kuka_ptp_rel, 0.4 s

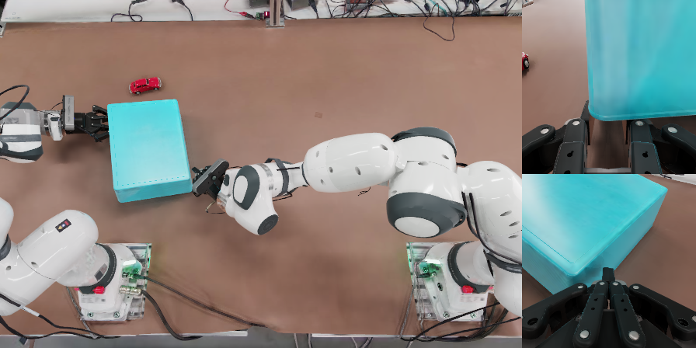R joints 60 53 15 -85 -132 147 137, 299 266 75, 59 66 -45, 74 -67 -1, 1. L joints 46 43 -15 -117 -56 110 158, 501 565 31, 17 -91 -38, -98 -17 -4, 28. Camera -49 35 1036, 33 2 -94, 0 -100 -2

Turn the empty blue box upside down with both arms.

R: PTP_REL {A1 -0.14, A2 0.59, A3 0.13, A4 0.93, A5 -1.63, A6 0.75, A7 0.73}
R: GRIP(0.0)
L: PTP_REL {A1 -0.99, A2 -5.55, A3 -1.14, A4 -4.15, A5 3.54, A6 8.38, A7 -4.46}
